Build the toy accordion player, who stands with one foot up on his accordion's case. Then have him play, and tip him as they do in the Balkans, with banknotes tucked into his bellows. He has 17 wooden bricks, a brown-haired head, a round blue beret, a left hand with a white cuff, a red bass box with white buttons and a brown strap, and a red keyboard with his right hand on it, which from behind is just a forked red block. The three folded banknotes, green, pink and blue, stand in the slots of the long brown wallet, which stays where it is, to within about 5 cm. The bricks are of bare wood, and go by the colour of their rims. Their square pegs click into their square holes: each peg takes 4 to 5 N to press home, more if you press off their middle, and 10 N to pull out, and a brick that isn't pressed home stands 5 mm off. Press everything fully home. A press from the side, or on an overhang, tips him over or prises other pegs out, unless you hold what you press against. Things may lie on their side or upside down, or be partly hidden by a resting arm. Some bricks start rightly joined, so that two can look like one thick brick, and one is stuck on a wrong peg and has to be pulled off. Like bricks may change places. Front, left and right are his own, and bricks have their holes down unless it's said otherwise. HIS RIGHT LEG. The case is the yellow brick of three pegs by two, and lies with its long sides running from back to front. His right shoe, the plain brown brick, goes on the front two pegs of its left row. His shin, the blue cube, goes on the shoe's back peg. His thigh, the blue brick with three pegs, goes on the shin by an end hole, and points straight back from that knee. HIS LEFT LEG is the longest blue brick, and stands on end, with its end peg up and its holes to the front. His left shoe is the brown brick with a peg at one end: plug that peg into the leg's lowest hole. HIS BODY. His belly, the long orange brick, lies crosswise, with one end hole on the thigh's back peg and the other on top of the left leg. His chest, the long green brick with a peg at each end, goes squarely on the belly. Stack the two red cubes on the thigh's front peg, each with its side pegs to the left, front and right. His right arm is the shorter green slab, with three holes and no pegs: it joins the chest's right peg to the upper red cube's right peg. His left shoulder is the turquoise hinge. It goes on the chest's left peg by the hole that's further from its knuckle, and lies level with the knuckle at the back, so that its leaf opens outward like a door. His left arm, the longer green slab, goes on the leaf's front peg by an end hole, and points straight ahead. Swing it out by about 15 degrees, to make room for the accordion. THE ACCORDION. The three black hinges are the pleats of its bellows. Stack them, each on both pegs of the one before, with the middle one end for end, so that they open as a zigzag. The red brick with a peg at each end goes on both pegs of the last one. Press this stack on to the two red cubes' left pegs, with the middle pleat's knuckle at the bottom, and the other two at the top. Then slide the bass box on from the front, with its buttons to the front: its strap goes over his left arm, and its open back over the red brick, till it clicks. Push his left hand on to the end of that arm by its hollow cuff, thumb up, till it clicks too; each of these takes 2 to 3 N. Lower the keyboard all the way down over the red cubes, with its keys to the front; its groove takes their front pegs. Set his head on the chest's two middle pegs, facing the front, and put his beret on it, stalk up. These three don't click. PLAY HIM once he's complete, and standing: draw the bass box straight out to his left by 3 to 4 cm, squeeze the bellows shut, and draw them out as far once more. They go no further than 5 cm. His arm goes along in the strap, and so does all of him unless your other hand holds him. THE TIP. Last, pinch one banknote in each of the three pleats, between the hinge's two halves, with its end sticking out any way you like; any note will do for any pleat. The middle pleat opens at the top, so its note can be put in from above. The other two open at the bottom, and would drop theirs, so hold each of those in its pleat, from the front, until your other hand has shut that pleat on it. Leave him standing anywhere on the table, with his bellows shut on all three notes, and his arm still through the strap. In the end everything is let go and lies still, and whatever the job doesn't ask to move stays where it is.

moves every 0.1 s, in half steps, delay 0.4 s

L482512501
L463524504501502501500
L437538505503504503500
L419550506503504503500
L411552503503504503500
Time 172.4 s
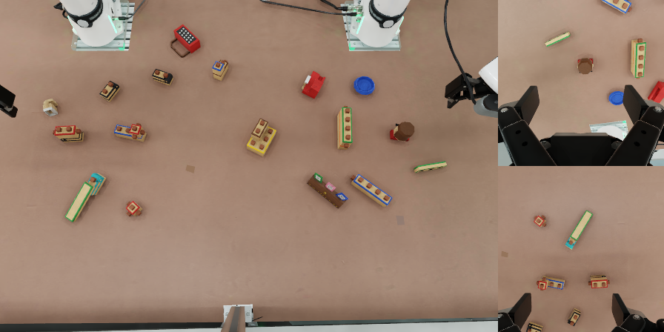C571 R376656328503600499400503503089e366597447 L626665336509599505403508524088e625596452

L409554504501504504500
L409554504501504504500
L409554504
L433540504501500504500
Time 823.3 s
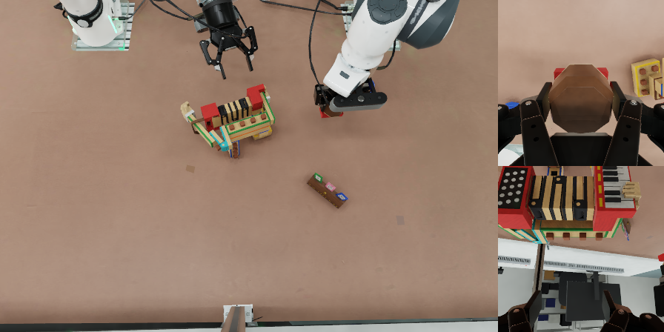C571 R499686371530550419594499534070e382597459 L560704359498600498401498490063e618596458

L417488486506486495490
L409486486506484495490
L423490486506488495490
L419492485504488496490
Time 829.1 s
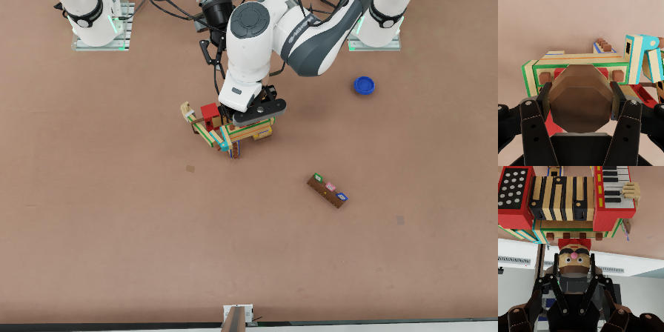C571 R499686371530550419594499534070e382597459 L504706353500600500405500469063e591613433

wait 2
L500502500
L500506500
L500508500
L500510500
L499512501
L501512501
L501514501
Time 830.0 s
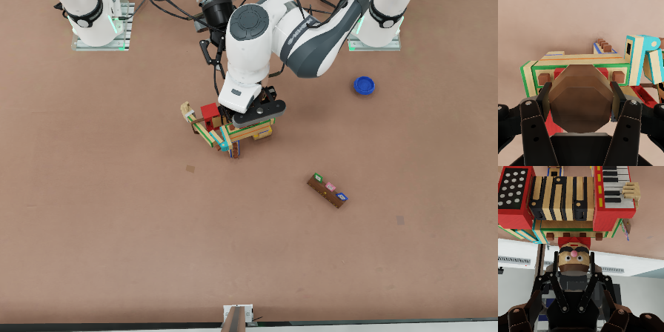C571 R499686371530550419594499534070e382597459 L504707353500600500405500469063e590614433

L501516501
L503518500
L503520500
L503524503
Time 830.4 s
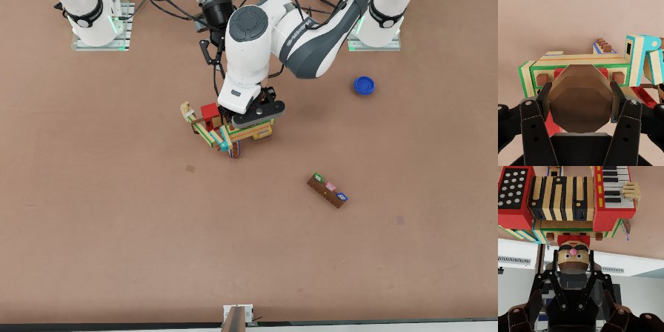C571 R499686371530550419594499534070e382597459 L504708353500600500405500468063e590614432

L503530503
L504534504
L505540506501500499490
L504540507
L504540507
L503534506
L503530506
L503526506500500500490
L501522504
L501522504
L501522504
L501522504
L501522504
L501522504
L501522504
L501522504
L501522504
L501514504
L501508501
L501500501
L501492501
L501490499
L504488496
L504490496
L503492497
L503494497
L503494497
L503494497
L503494497
L503494497
L503494497
L503494497
L503496497
L503496497
L503498500
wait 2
L503500503
L503500503
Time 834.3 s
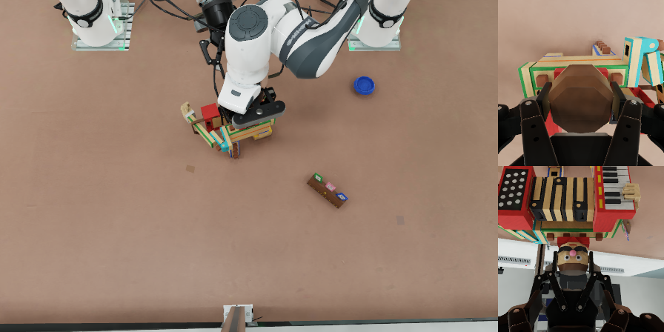C571 R499686371530550419594499534070e382597459 L504707352500600499405500468063e590614432

L501500504
L501500504
L501500504
L501500504
L501500504
L501500504
hold
hold
hold
L501500504
L501500504
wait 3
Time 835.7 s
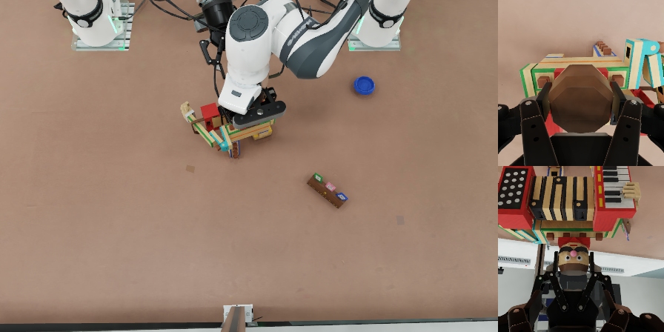C571 R499686371530550419594499534070e382597459 L504707352501600500405500468063e590614432

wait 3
L503502503
L503504503
L504506502
L504508502
L504512502
L503514500
L503518500
L503520500
L501522501
L501524501
L501530501
L503534503501500499490
L504538502
L504542502
L504542502
L503542503
L503538503
L503534503
L501530501
L501526501
L501528501
L501528501
L501528501
L501528501
L501528501
L501526501
L501526501
L501526501
L501520501
L501512501
L500504500
L500498500
L500494503500500500490
L500490506499500501490
L500492506
L500494506
L500494506
L501496504
L501494501
L501494501
L500492500
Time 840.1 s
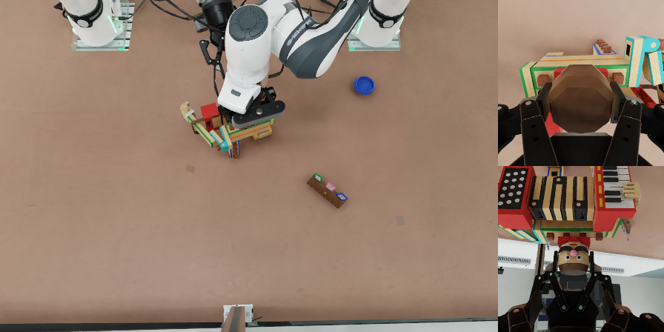C571 R499686371530550419594499534070e382597459 L504708353500600500405500469063e590614432

L500492500
L501492499
L501492499
L501492499
L501492499
L501492499
L501492499
L500492500
L500492500
L501494501
L503496503
L503496503
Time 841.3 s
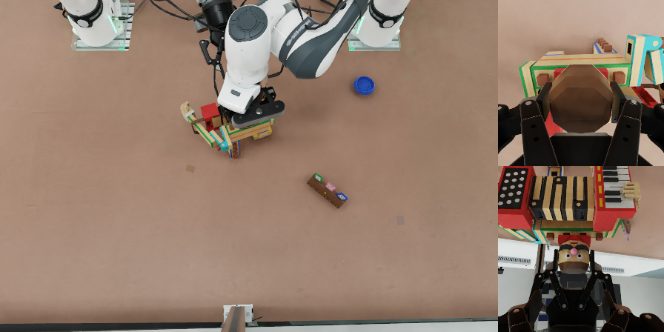C571 R499686371530550419594499534070e382597459 L504708353500600500405500469063e590614432

L503496503
L501496501
L501496501
L501498501
hold
hold
L501496501
L501496501
L501496501
L503498503
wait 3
L503498500
hold
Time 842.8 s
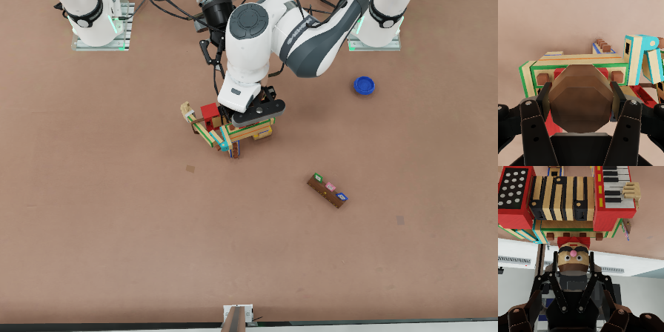C571 R499686371530550419594499534070e382597459 L504707353500600500405500469063e591613433

hold
hold
hold
hold
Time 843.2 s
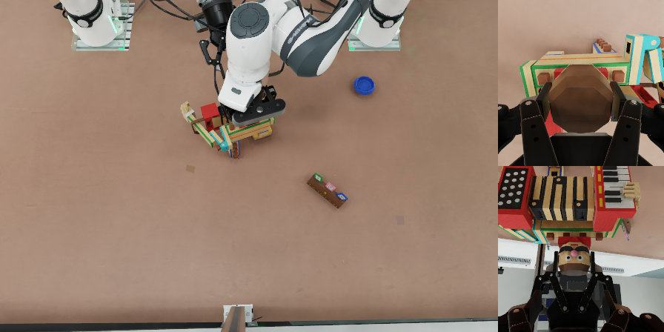C571 R499686371530550419594499534070e382597459 L504707354500600499405500469063e591613433

L500502500
L500504500
L500506500
L500506500
L500506500
L500506500
L500508500
L499510499
L499510499
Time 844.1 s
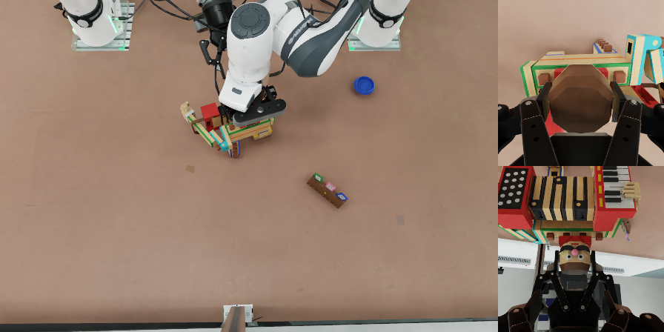C571 R499686371530550419594499534070e382597459 L504708354500600499405500469063e591613433

L499512499
L499514499
L499516499
L500520500
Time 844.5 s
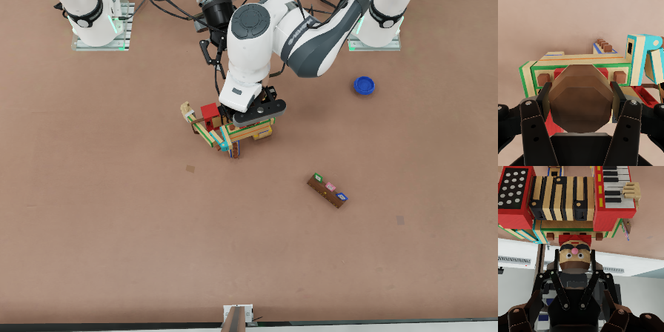C571 R499686371530550419594499534070e382597459 L504708354500600499405499469063e591613433

L500522500
L501524501
L501526501
L501520501
L500516500
L500512500
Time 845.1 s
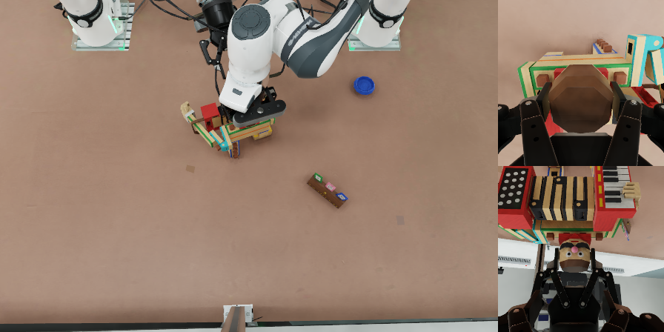C571 R499686371530550419594499534070e382597459 L504709354499600499405499469063e591613433

L500508500
L500508500
L500508500
L500508500
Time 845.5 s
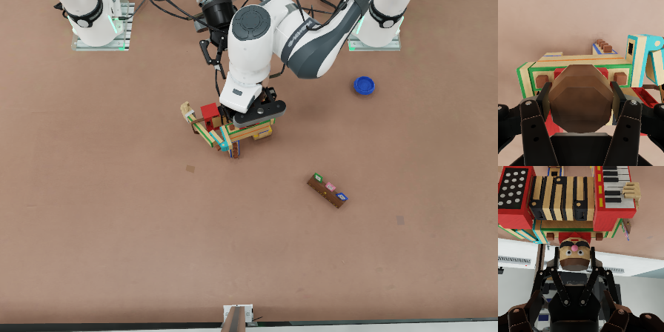C571 R499686371530550419594499534070e382597459 L504709354499600499405499469063e591613433

L500508500
L500508500
L500508500
L500508500
L500508500
L500508500
L500512500
L501516501
L503520503503500497490
L501522504
L501526504
L503528506
L503528506
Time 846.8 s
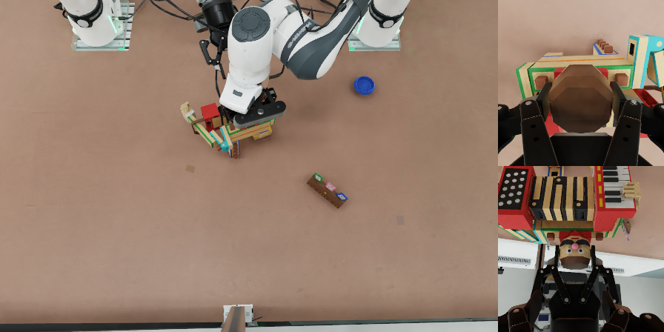C571 R499686371530550419594499534070e382597459 L504710354500600499405499468063e591613433

L503528506
L501520504
L500512503
L499508501501502499490
L499504501
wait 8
L499504501501500499520
L499504501501500499520
L499504501501500499520
L497502500500500500515
L494494497
L494486497
L493484495
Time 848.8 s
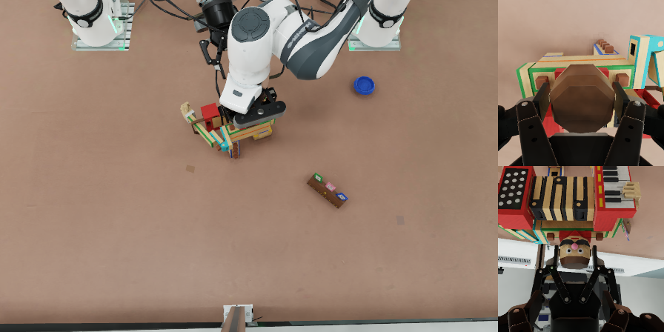C571 R499686371530550419594499534070e382597459 L505711354500600500405500468080e591613433

L493482495
L493482495
L493482495
L493482495
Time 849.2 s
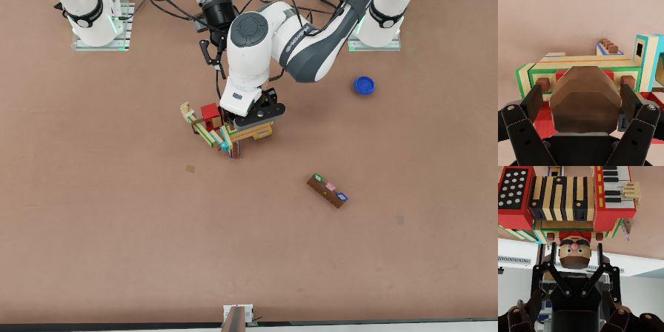C571 R499686371530550419594499534070e382597459 L505713354501600500405501468082e590614432

L493482495
L493462495
L496442498
L503420503
L510402508503500500500
L514404509
L537420520507502502500
L558438531510502502500
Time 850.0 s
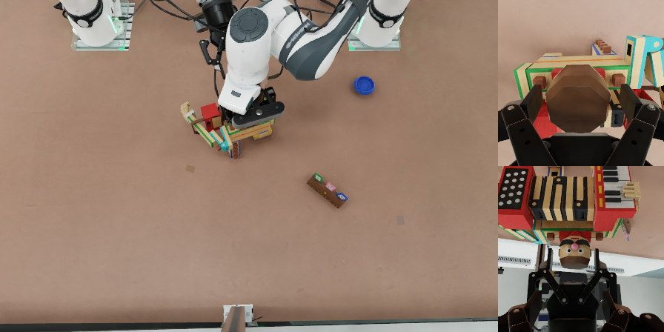C571 R499686371530550419594499534070e382597459 L503707353500600499405499469082e591613433

L577454541514504504500
R503494503509502495519 L591476550517506506506
R508486506519506491519 L599492559518506508506
R512480508526506487518 L603506563518506508506
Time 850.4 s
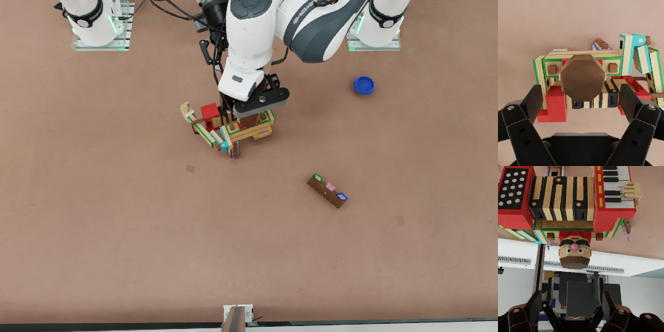C571 R499686371530550419594499534070e382597459 L506695354500600498405500468082e593611435

R513478505520504490500 L578508556515506508500
R513478505522502488500 L574514555514506509500
R511482506526504487500 L572520553514506509500
R514480509530504486500 L581526554512506511500
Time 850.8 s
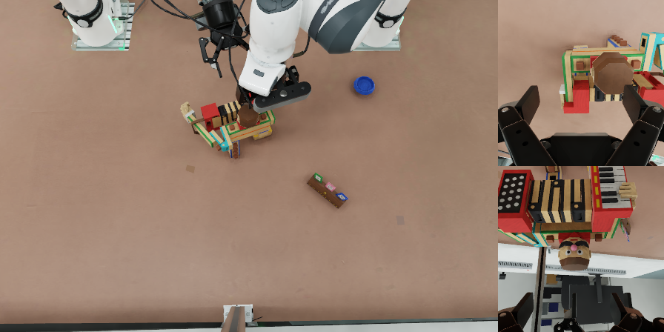C571 R499685372528554421595494530089e381597459 L519692358500600505405502468088e600605440

R511482503522502488500 L563520543509504510500
R511478503522504488500 L567522542511504512500
R511480503525504486500 L570524545511504512500
R514478506529506484500 L580528546512504513500
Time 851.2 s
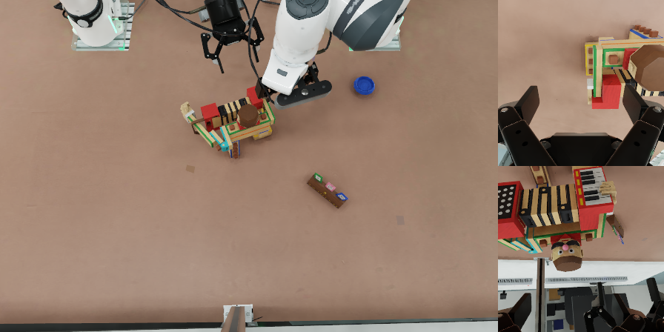C571 R501682373529562427595485526089e380597459 L530694363501599511405504470088e606602445

R510480502522504488500 L562522538508504512500
R511480501522504488500 L565522539506504513500
R511480503525504486500 L566524543508504515500
R515478505528506483500 L576528548511504515500
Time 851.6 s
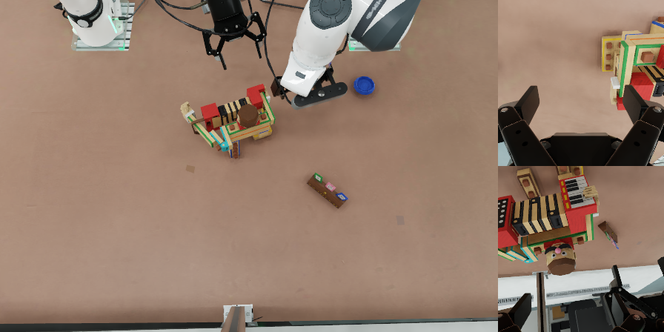C571 R503680374531569435595476520089e379596459 L540698368500599517404505472088e610599448

R511480501520504487500 L559522538509502513500
R511478501520504487500 L562522538506502513500
R513478502523504487500 L563524540506502513500
R515474505526506484500 L572530543508502515500
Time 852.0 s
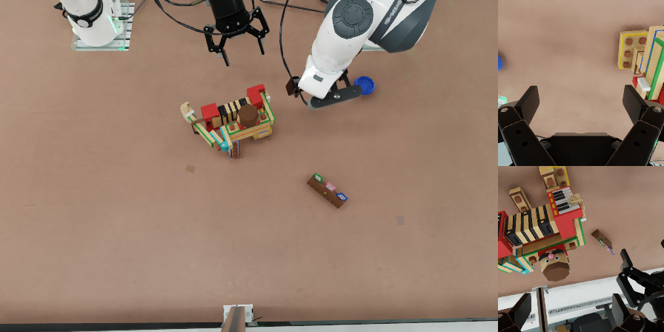C571 R505677376533575443594469514089e379596459 L550703372499598522404505473088e614598452

R511478501519504488500 L555522537508502515500
R513476502520506487500 L559522538508502515500
R513478505523506487500 L560524540508502515500
R514476506528508486500 L569530543508502515500
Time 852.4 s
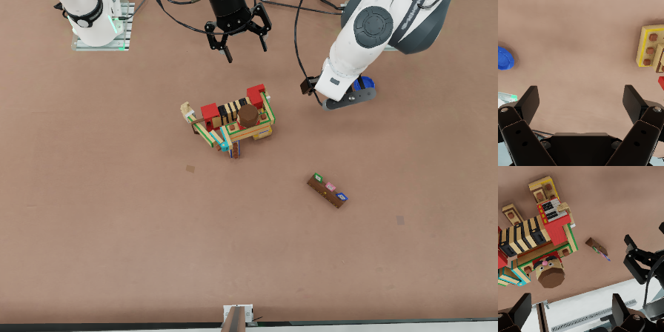C571 R506674376537580452592462507089e379596459 L560708376499596526403506474088e617597455

R510480505520506490500 L552522537505502514500
R510480505522506491500 L555524537505500514500
R511480506523508490500 L558526540505500514500
R512478508529508487500 L566530543508502515500
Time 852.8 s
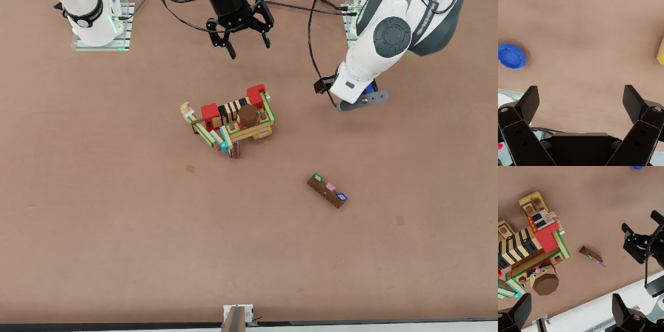C571 R508671377541582461589454499089e378596459 L570712381498595531403506476088e619596457

R511482503522506491500 L551524535505500514500
R510482502522506491500 L552526534505500514500
R514482504526508490500 L553530535505500514500
R515480505530508489500 L563536540505502514500
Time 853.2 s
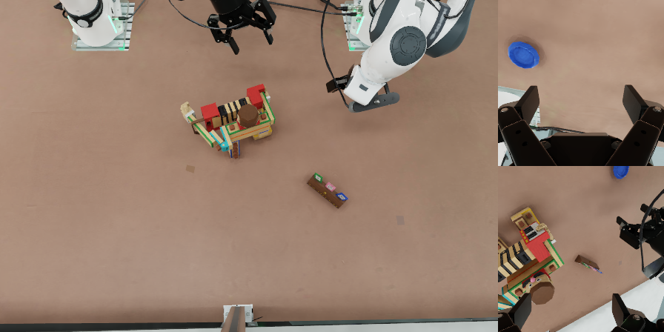C571 R510668379545583469586450490089e378596459 L580717385497593536403506477088e621595458

R514482501522506491500 L548528532504502513500
R517482498522506491500 L551532532504502513500
R520484501526506490500 L552538534504502513500
R523482501529508487500 L560546537504502513500
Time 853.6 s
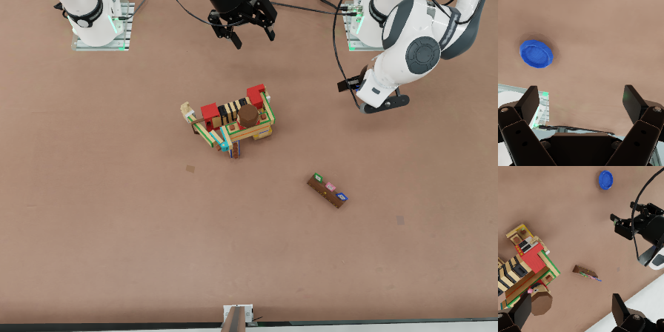C571 R511666380549584477583447482089e378596458 L588722389496592540403505478088e622595458

R520488495522506491500 L548538529502502511500
R522488494522506491500 L548546529502502509500
R523488495526508490500 L549554531504502507500
R526484496530508489500 L555568534504504507500
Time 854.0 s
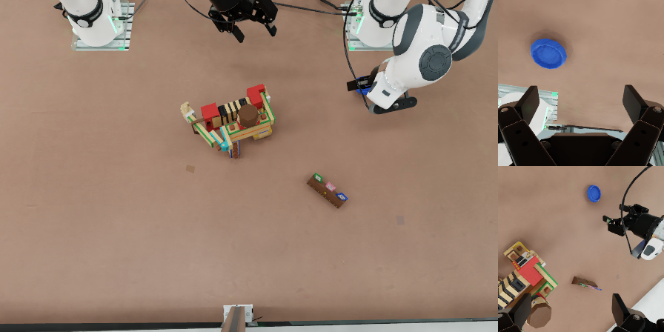C571 R512662382554583487578445471089e378596458 L597728394493589544402503478088e624595458

R520488490522506491500 L544556525504502507500
R522486488525506488500 L538560527503502506500
R522484491527508489500 L531558526503502506500
R523484493529508487500 L527558527503504506500
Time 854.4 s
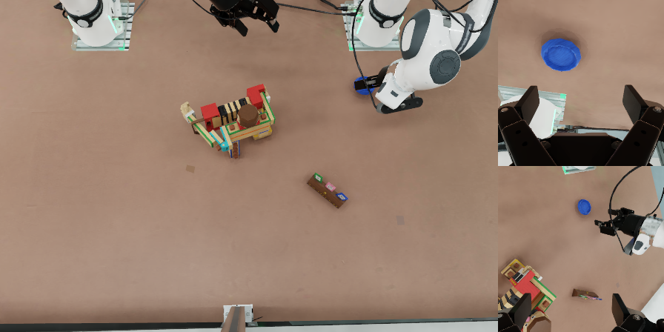C571 R514659384559581495574444462089e379596457 L604734398491588547402502479088e625596456

R518490487520506492500 L520544519500504506500
R518490487522506491500 L513540518
R519490488524508491500 L508534515
R520488490524508491500 L505532517
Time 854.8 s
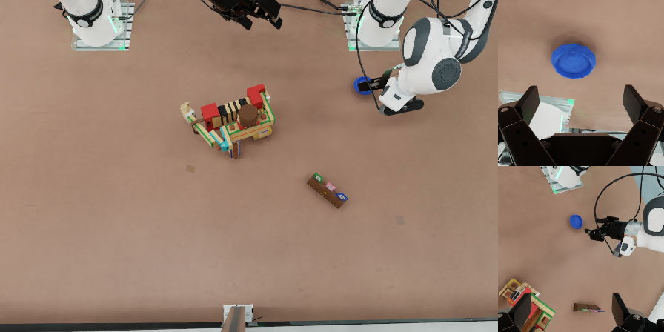C571 R516656385564577504569445452089e380597457 L609741402491587549402502479088e624596453

R518488487522508491500 L503530516498500507500
R515494487516506494500 L501524513498500507500
R515494487516506494500 L499522511498500507500
R515494487519506494500 L497522511498498507500
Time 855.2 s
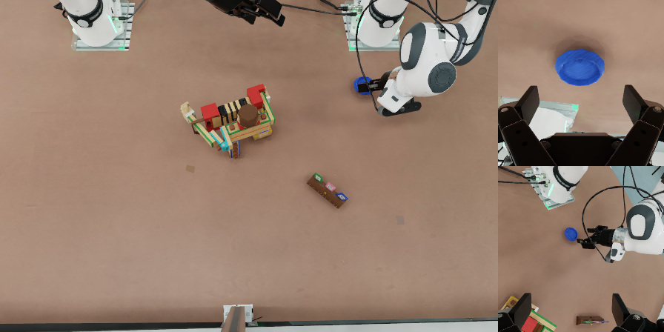C571 R518653386568573510565448445089e381597456 L611746404492586550402502480088e624597450

R516490488522506491500 L495524513498498507500
R516490485524508491500 L494526511498498507500
R515494484519506494500 L492522510498498507500
R512498484513504496500 L491518508497498508500
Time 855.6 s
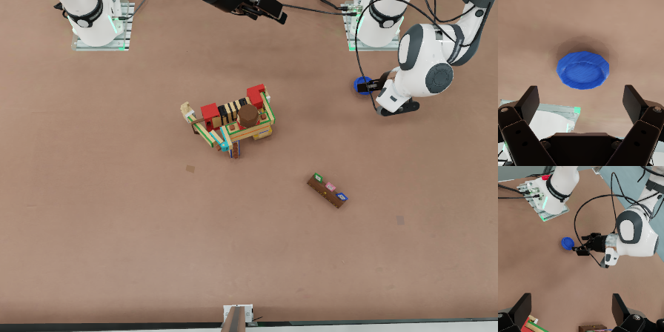C571 R520651387571569514561450439089e381597455 L611748406492586550402503481088e623598448

R511502482507504499500 L490512507497498508500
R509504483506504500500 L488510505497498508500
R509506483 L488508505497498508500
R508506485 L488508505497498508500
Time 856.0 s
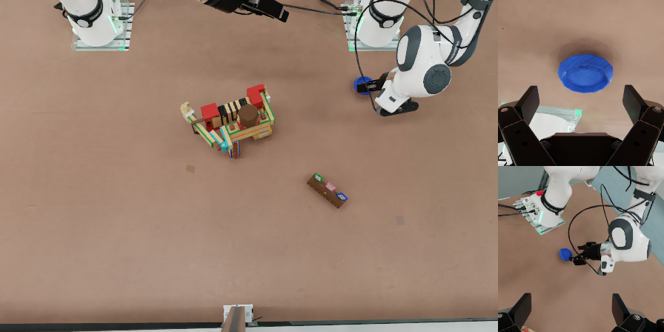C571 R521649387574565519558453434089e382597455 L612751407493586550402503481088e623598447

R508506485 L488508505497498508500
R508506485 L488508505497498508500
R508506485 L488508505497498508500
R508506485 L491506505498498507500
R508504485 L496504504
R505504487
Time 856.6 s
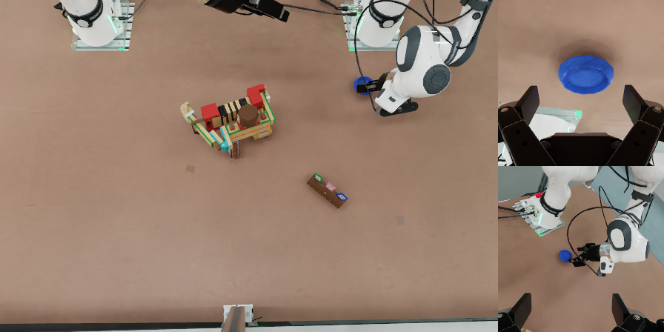C571 R521649387574565519558453434089e382598454 L612751407492586550402503480088e623598447

R505500493
hold
hold
hold
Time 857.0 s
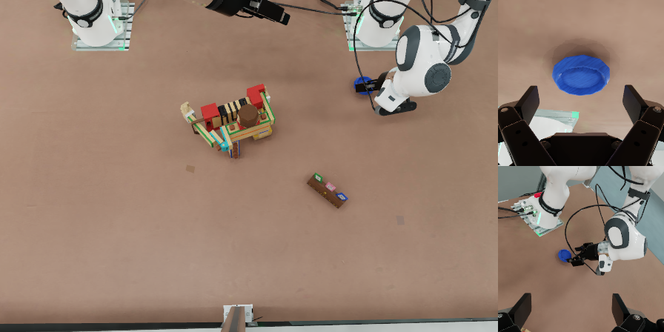C571 R521650385574564519558454433089e383598454 L610752408490586549402500480088e623598447

hold
hold
hold
hold
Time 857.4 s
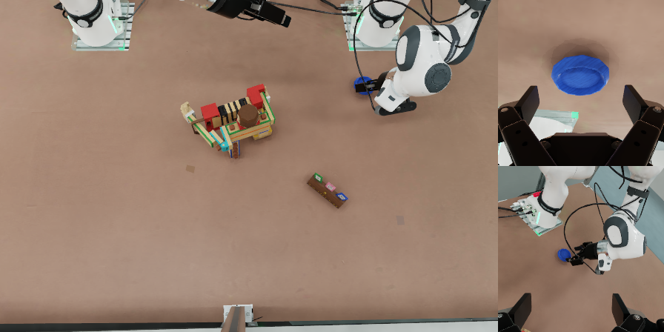C571 R522650385574564519557454432089e384598453 L610752407489586549402499480088e623598447

hold
hold
hold
hold
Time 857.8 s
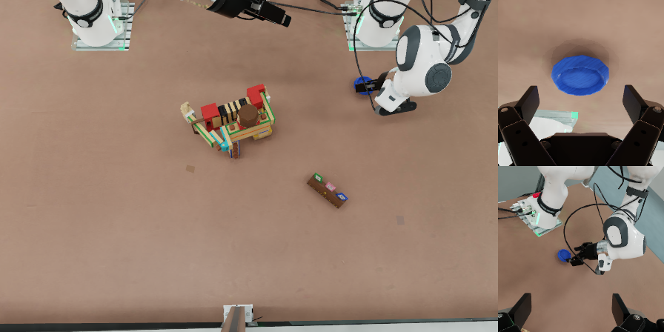C571 R522650385574564519557454432089e384598453 L610752407489586549402499480088e623598447

L498510507
L498522515
L496532522
L495538524
L493534519
L492530515
L491526514
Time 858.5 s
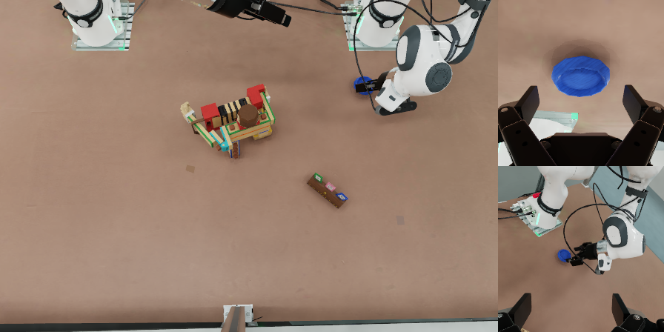C571 R522650385574564519557454432089e384598453 L611753408488587549402499479088e623598446

L489522512
L488518511
L488518511
L489520512
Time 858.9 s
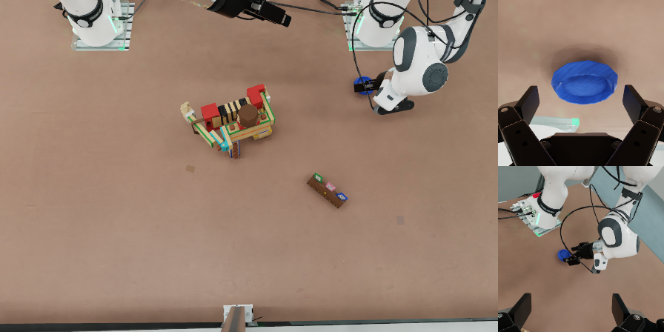C571 R522650385574564519557454432089e384598453 L611758411488586549402499478088e622599444

L491518511
L491514508
L491510505
L490506504
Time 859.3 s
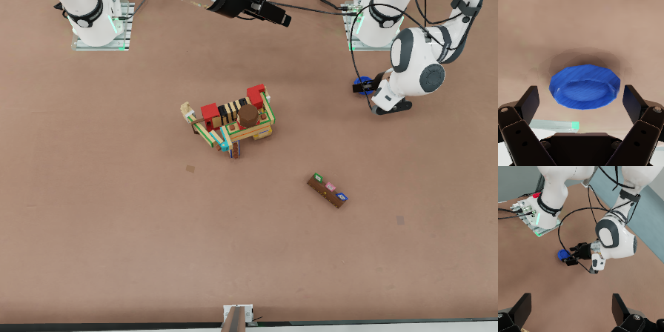C571 R522650385574564519557454432089e384598453 L611760412488586549402499478088e621600442

L490506504
L490504504
L490504504
L490504504
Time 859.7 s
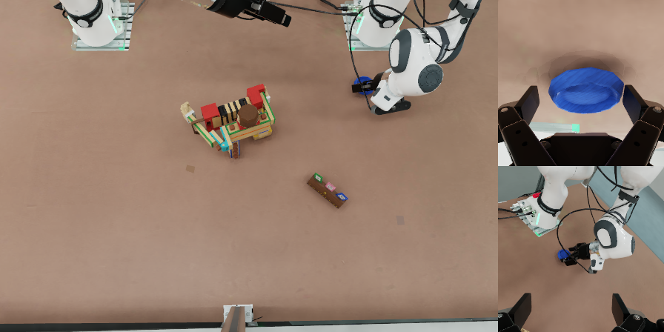C571 R522650385574564519557454432089e384598453 L611761413488586549402499478088e621600441

L490504504
L490504504
L491504502
L494504503
L499504501
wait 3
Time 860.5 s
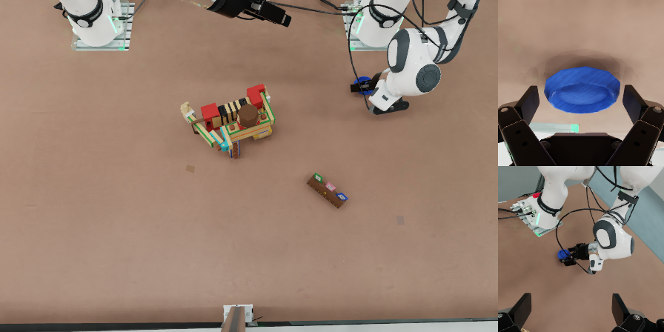C571 R522650385574564519557454432089e384598453 L609761413489586549402499480088e620600441

hold
L500500500500500497460
L500500500500500497460
L500500500500500497460
L500500500500500497460
L500500500500500497460
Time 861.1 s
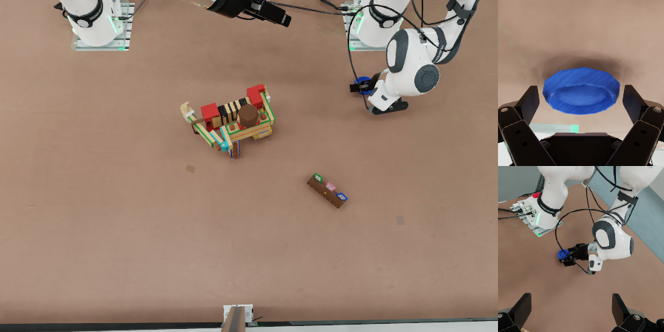C571 R522650385574564519557454432089e384598453 L609761413489586549402499480088e620600440

L500500500500500497460
hold
hold
hold
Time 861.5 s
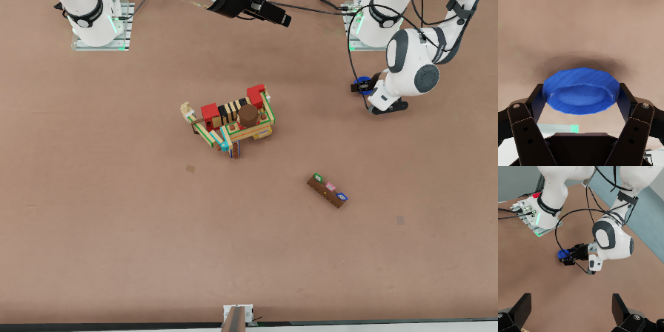C571 R522650385574564519557454432089e384598453 L609761413489586549402499480076e620600441

hold
L500480500
L500458500
L491430502501502504490
L481402506501504510490
L478386506501506513490
L470380508499508520490
L464382511497510527490
L460386515498512531490
L471414516497508524490
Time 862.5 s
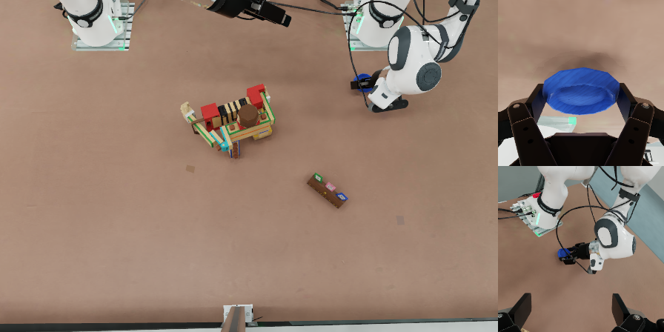C571 R522650385574564519557454432089e384598453 L607755414486585551402496481076e622598447

R508508503 L465418515496508528490
R517516504 L457418518496510534490
R521520505 L455422519498510534490
R534532504 L447418519495512539490
